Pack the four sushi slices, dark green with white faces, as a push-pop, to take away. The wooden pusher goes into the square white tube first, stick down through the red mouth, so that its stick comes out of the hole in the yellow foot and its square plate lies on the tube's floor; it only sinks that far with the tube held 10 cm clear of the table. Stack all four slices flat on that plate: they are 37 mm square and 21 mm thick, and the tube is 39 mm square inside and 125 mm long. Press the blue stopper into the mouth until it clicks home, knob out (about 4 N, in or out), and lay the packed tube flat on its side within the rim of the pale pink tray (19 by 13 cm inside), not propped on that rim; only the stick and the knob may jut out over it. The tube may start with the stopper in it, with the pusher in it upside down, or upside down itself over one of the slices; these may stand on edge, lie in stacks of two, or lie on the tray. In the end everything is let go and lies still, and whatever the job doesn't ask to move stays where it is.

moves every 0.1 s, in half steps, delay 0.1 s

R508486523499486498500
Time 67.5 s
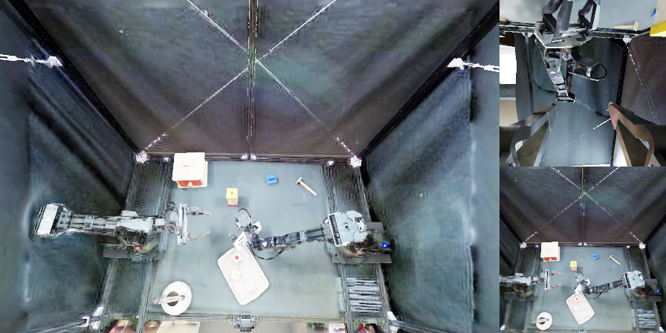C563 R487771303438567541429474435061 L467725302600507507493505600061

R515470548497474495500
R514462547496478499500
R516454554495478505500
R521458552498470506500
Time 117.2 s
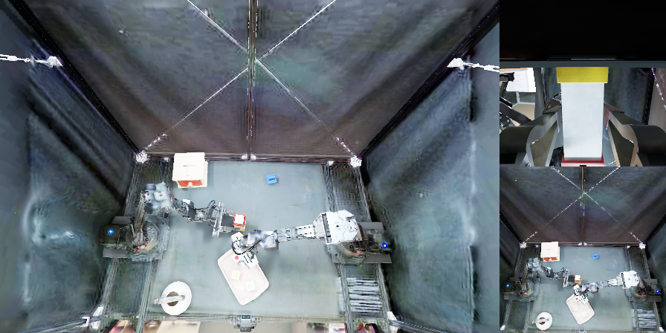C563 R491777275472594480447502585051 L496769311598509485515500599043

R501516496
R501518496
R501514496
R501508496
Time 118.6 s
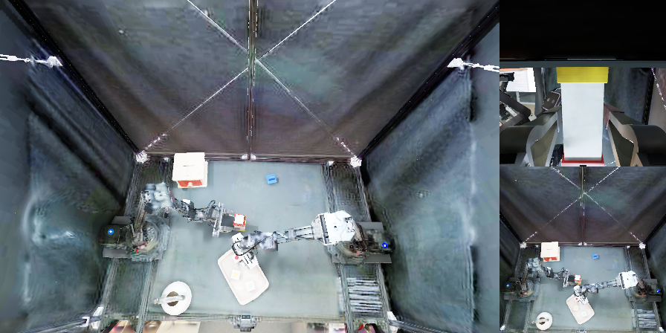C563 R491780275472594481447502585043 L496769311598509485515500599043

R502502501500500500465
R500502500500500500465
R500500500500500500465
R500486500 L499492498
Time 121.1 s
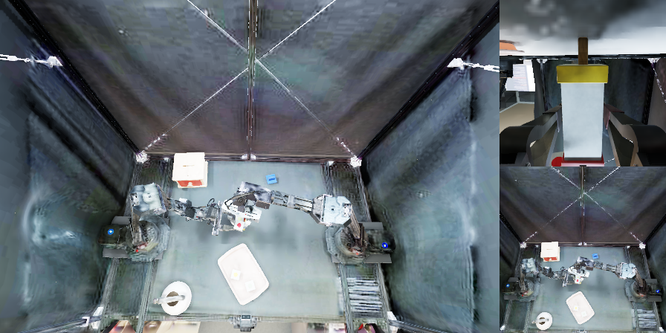C563 R494739302494594465405505530036 L496763311599509485515500599043

R496498528501486504490
R496496528499490504490
R497494526501492504490
R497496524501492504490
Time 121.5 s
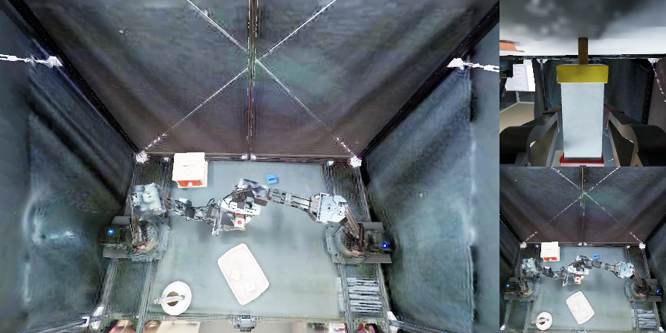C563 R494740305497593465402505522036 L496763311599509485515500599043

R497496526501490504490
R497494524501492504490
R497490518
R496488513
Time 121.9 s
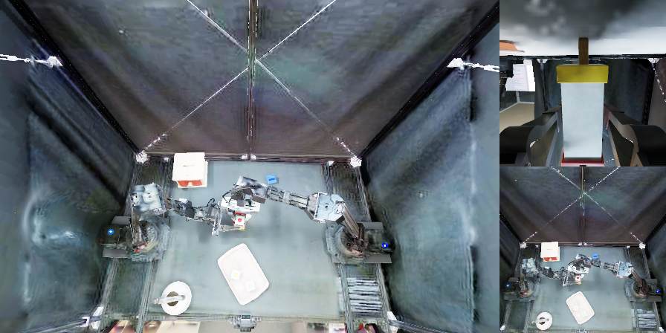C563 R494742307499593464401505516036 L496763311598509485515500599043

R497488512
R497486512
R495486511
R497490510
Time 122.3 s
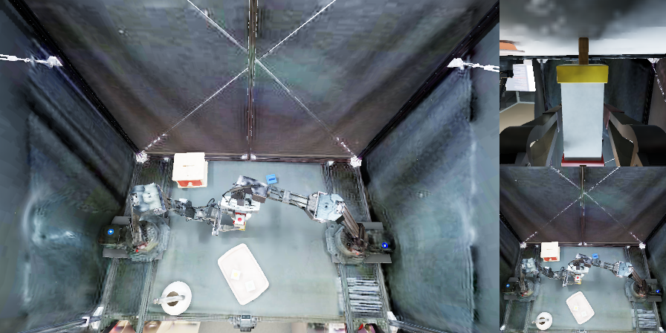C563 R494741308498593464401504516036 L496763311598509485515500599043

R498492506
hold
hold
hold
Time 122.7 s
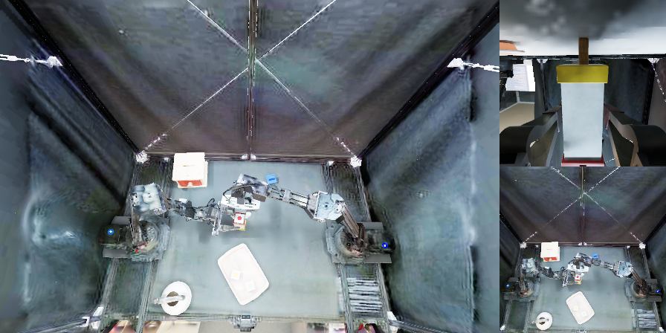C563 R493740309497593465401503516036 L496763311598509485515500599043

hold
R499506502
R501510504
R500516506500498500490
R502522507
R504526507
R504524507
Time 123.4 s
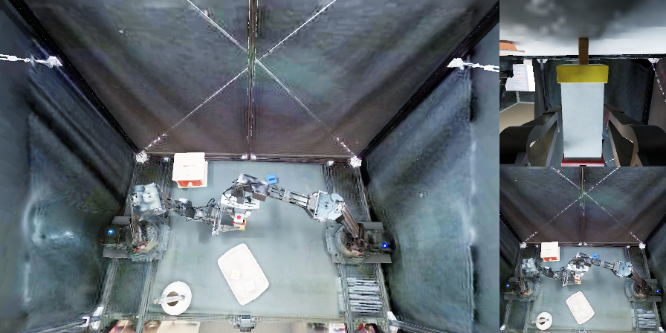C563 R493741309496594465401501515036 L496763311598509485515500599043

R505520505
R504518501
R504514501
R504514499
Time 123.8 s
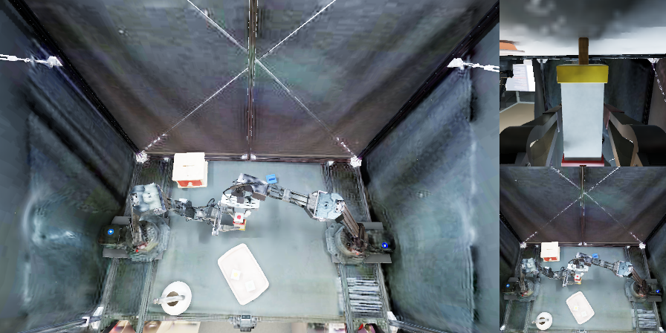C563 R493742310496593465401501515036 L496763311598509485515500599043

R504514499
R504512499
R504510501
R502506501
R502504501
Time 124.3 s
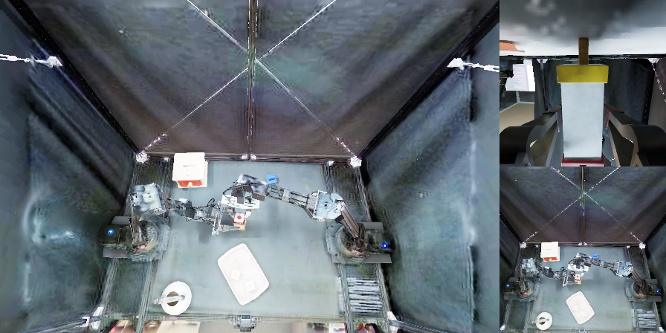C563 R493743310497593464401503515036 L496763311598509485515500599043

hold
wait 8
R500498500501498498519
R499498502500500500519
R498480501500500500516
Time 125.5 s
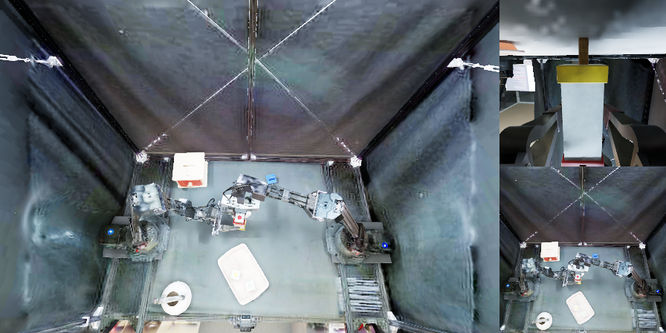C563 R494744310498593464401504515044 L496763311598509485515500599043

R498466499
R496450470
R492442442499504502500
R492462419
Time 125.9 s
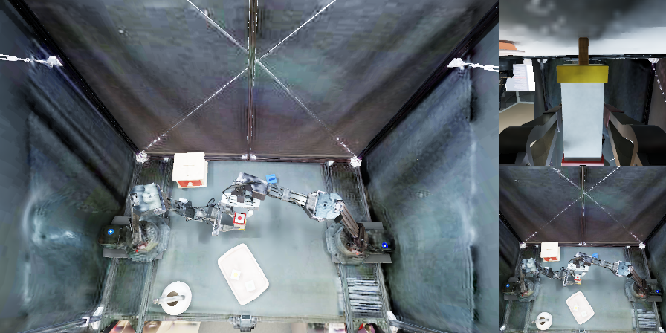C563 R494739309499593465401505516053 L496763311598509485515500599043

R492478402501500504500
R495488401501502504500
R498492433
R499498437
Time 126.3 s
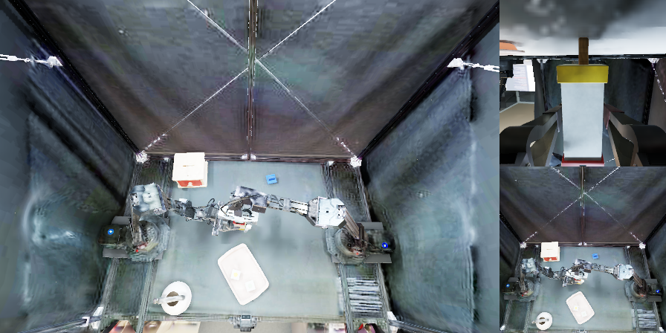C563 R492739295498594465402505518053 L496763311598509485515500599043

R500508435
R499514423501502502500
R502504436
R503508438
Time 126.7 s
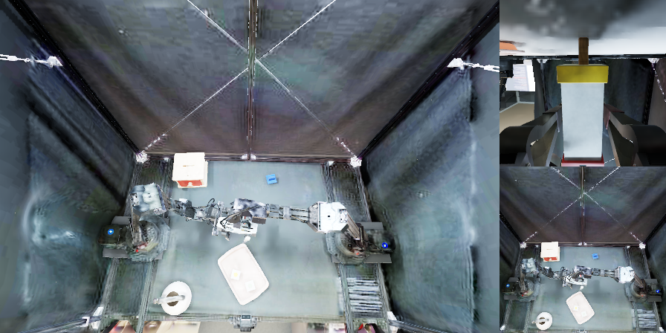C563 R491743285498594465402505519053 L496763311598509485515500599043

R500518440499502502500
R499528431
R501516444
R501524444499500502500
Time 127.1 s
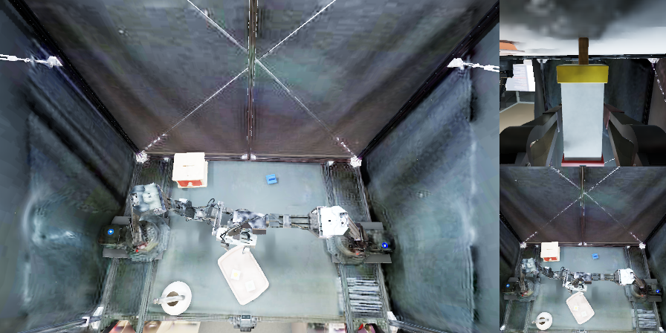C563 R490748276497594465402504520053 L496763311598509485515500599043

R501540446
R499550437500504500500
R502536449
R502546455
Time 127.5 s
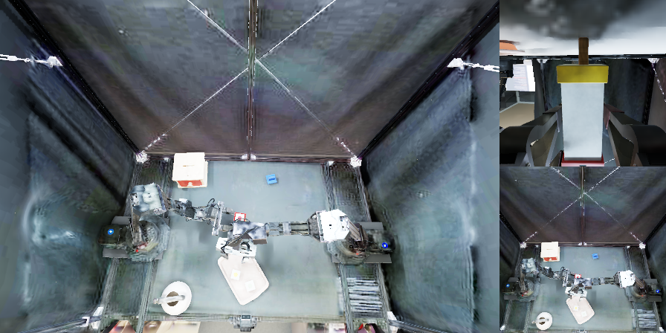C563 R489753267495594465402502521053 L496763311598509485515500599043

R501562459
R503572459
R507556462
R506546471
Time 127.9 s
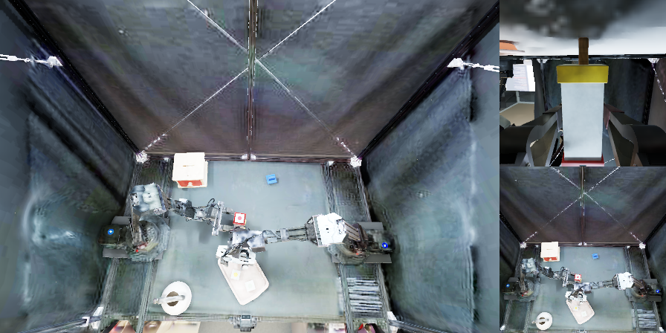C563 R489763262494594465402502521053 L496763311598509485515500599043

R505546481501502498500
R504544485
R505538483
R506532485
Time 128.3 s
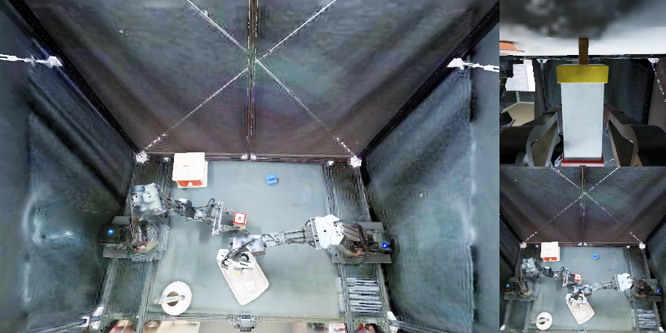C563 R489769260494594466403502522053 L496763311598509485515500599043

R507528483
R508524486
R508524486
R506522485
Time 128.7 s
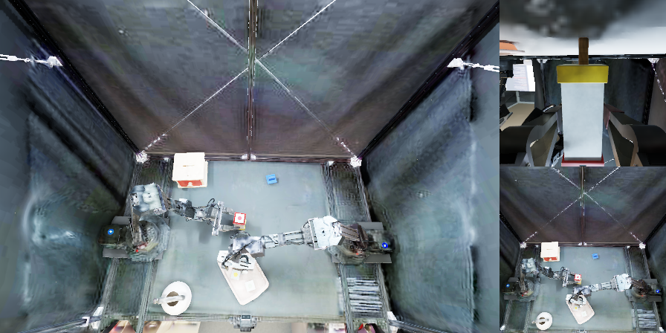C563 R489773259494594466403502523053 L496763311598509485515500599043

R506522485
R508516486
R508510488
R508508488
